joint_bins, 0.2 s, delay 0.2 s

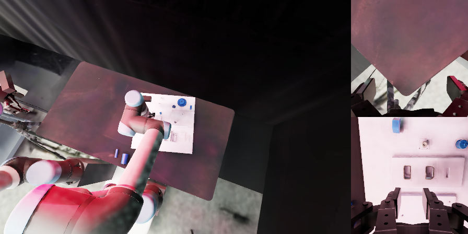R joints -175 -84 125 -130 -90 -8, 427 -82 83, -1 0 -100, 21 -98 0, 27. L joints -169 -117 116 -90 -90 53, 271 440 298, 0 0 -100, -67 -75 0, 85. Camera 216 -334 976, 29 9 -95, 30 -96 0

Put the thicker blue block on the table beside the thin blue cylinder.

110 139 115 131 128 110 82 128 128 128 128 128 128 255
